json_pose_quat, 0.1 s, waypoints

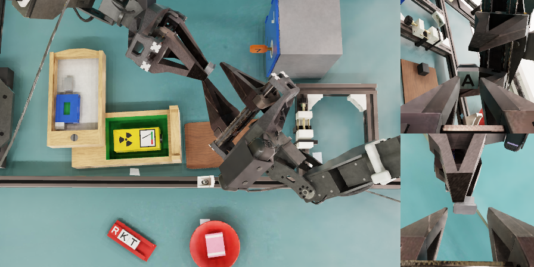R 33 -6 168, 75 66 -10, 57 -56 60, 38. L 59 22 168, -49 -85 -19, -63 20 75, 18. Camera -162 14 804, 18 1 -98, 1 -100 -1
{"right": {"position": [0.033, -0.006, 0.168], "rotation": [0.026, -0.574, -0.468, -0.671], "gripper": 0.038}, "left": {"position": [0.059, 0.022, 0.168], "rotation": [0.635, 0.631, -0.442, 0.058], "gripper": 0.018}}

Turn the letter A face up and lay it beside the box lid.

{"right": {"position": [0.019, -0.018, 0.171], "rotation": [0.029, -0.574, -0.467, -0.672], "gripper": 0.039}, "left": {"rotation": [0.636, 0.629, -0.443, 0.058], "gripper": 0.000}}
